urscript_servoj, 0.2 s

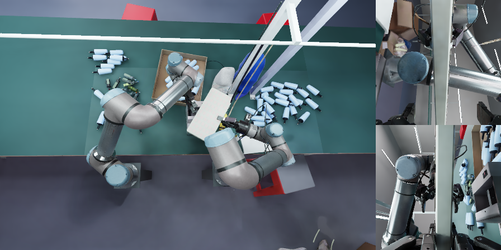R joints 21 -103 136 -33 -47 -269, 305 -242 268, 36 93 0, 0 0 -100, 22. L joints 51 -48 65 -17 -155 -89, 356 -105 271, -90 -44 0, 0 1 100, 87. Camera -5 1 1297, 26 -6 -96, -2 -100 6
servoj([0.3666, -1.8001, 2.3758, -0.5809, -0.8279, -4.6954]) # right
rq_move(192) # right
servoj([0.8939, -0.8407, 1.1424, -0.2930, -2.7076, -1.5477]) # left
rq_move(1) # left

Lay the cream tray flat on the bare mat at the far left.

rq_move(254) # right
servoj([0.8928, -0.8380, 1.1439, -0.2878, -2.7146, -1.5427]) # left
